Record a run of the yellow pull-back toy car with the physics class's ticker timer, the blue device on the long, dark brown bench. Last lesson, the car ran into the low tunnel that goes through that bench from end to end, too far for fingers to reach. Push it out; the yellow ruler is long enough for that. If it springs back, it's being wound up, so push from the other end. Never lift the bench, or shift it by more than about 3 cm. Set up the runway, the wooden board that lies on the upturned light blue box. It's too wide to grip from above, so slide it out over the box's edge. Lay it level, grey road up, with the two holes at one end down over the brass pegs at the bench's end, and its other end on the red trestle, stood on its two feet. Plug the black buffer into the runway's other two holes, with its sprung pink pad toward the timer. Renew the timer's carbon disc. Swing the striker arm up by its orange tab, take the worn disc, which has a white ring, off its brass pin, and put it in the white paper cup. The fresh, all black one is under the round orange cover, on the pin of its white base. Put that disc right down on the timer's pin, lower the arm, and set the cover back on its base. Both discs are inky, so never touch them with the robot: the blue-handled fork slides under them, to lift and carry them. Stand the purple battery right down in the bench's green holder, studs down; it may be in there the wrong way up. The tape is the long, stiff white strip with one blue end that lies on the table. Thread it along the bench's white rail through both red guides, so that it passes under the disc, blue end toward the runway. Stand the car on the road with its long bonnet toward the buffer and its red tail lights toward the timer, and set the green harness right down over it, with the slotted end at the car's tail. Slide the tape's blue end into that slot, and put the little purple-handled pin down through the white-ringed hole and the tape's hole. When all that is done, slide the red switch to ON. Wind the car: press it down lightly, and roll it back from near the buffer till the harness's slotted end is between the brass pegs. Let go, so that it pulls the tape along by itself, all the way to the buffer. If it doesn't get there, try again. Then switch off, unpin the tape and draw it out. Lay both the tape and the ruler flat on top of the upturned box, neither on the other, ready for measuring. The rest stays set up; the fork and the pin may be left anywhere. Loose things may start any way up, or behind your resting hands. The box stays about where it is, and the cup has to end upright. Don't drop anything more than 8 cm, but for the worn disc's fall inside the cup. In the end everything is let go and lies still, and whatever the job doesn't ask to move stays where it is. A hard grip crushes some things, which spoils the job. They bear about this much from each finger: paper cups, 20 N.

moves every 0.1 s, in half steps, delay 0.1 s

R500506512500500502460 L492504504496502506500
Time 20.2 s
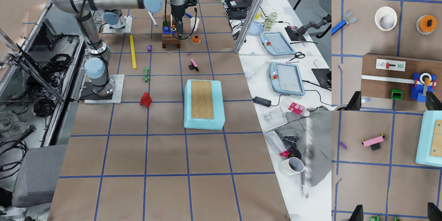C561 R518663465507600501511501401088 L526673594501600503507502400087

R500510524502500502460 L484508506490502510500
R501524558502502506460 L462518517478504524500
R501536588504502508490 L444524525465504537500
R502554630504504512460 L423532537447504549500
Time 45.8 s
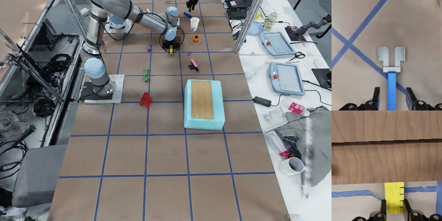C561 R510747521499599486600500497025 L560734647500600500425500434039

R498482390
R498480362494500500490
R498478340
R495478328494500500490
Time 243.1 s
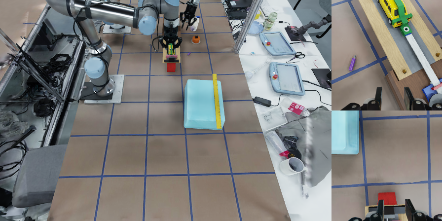C561 R506688457500600496400500502033 L537713545468588464413488548034

L591632401448524513500
L575638419458518509500
L555618441468512506500
L539598457476508504500
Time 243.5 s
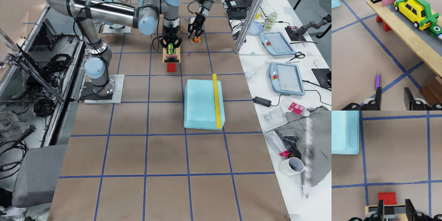C561 R506688457500600496400500502033 L549727533459576449420496560034

L526566474486504502500
L514542484492502502500
L508524492
L504514496
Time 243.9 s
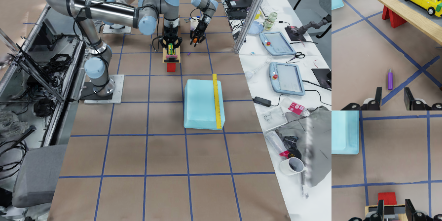C561 R506688457500600496400500502033 L553736529456571445421499562034

L502508498
L500506498
L500504498
hold
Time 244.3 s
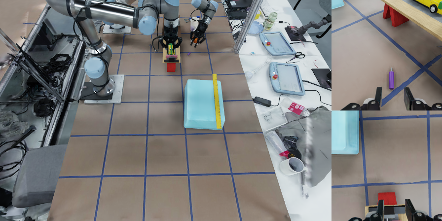C561 R506688457500600496400500502033 L553737528456571445421500562034

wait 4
L496502498
L494506494
L488516486
L484524480500502500500
L476534470
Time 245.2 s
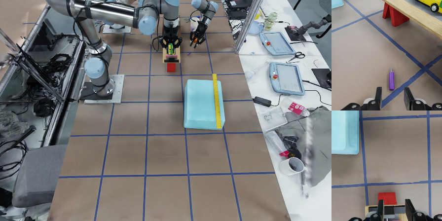C561 R506688457500600496400500502033 L553739528456571445421499562034

L471542464500504498500
L469546464
L469546464
L474540470
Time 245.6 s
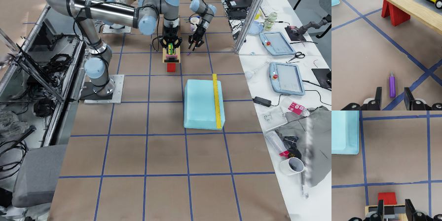C561 R506688457500600496400500502033 L550743524455571445422500563034

L480532476
L486522484
L492516490
L494510494
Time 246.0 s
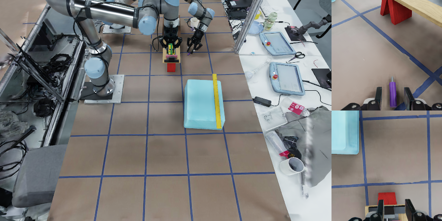C561 R506688457500600496400500502033 L547747521455571445423500563034

L498506498
L498504498500500500466
L498502500500500500466
L498502500500500500466
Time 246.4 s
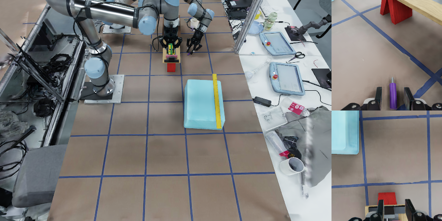C561 R506688457500600496400500502033 L547747520455571445423500563034

hold
L500500500500500500483
L500500500500500500491
L500500500500500500491
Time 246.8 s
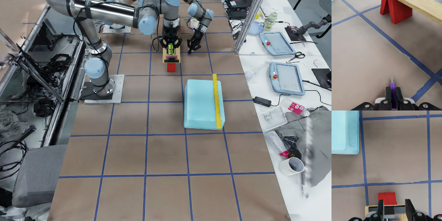C561 R506688457500600496400500502033 L546748520455571445423500563009

L500494500500500500491
L500488500
L500468502502498504491
L500448506504496506491
L502410514512486514491
L504378522518476520491
L500356532530462534491
